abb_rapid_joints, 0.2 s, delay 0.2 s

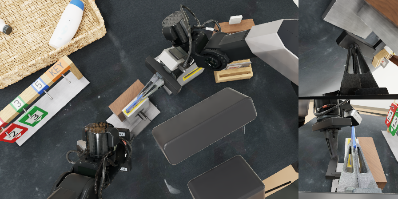R joints 31 109 -77 -13 71 -44, 337 17 154, -25 97 0, 97 25 0, 4. L joints -42 83 -49 5 6 -92, 274 89 68, 27 -49 -83, 78 -40 49, 0. Camera 199 76 817, 18 -10 -98, -49 -87 0
T_ROB_R: MoveAbsJ [31.1,109.4,-77.0,-12.7,71.0,-44.2], vmax, fine, tool0;
T_ROB_R: g_MoveTo 3.8;
T_ROB_L: MoveAbsJ [-42.4,83.3,-49.1,4.7,6.3,-92.4], vmax, fine, tool0;
T_ROB_L: g_MoveTo 0.0;

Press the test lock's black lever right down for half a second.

T_ROB_R: MoveAbsJ [32.2,106.9,-79.4,-10.2,70.3,-43.3], vmax, fine, tool0;
T_ROB_R: g_MoveTo 0.0;
T_ROB_L: MoveAbsJ [-45.0,80.4,-55.0,12.4,7.7,-94.1], vmax, fine, tool0;
